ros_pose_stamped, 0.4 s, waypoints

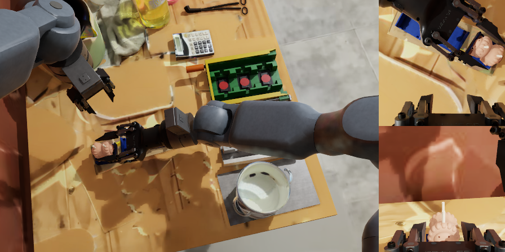R 402 278 48, -14 96 -26, 99 14 -1, 47. L 492 262 108, 0 1 -100, -65 76 0, 47. Camera 158 -8 868, 35 8 -93, 3 -100 -7
right_pose: {position: {x: 0.4018, y: 0.2779, z: 0.0477}, orientation: {x: -0.522, y: -0.598, z: -0.396, w: 0.462}}
right_gripper: {position: 0.0473}
left_pose: {position: {x: 0.4923, y: 0.2621, z: 0.1083}, orientation: {x: -0.346, y: 0.938, z: 0.002, w: 0.002}}
left_gripper: {position: 0.0468}

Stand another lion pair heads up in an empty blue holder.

right_pose: {position: {x: 0.4167, y: 0.1550, z: 0.1173}, orientation: {x: -0.492, y: -0.726, z: -0.321, w: 0.357}}
right_gripper: {position: 0.0477}
left_pose: {position: {x: 0.4923, y: 0.2619, z: 0.1082}, orientation: {x: -0.346, y: 0.938, z: 0.002, w: 0.003}}
left_gripper: {position: 0.0481}
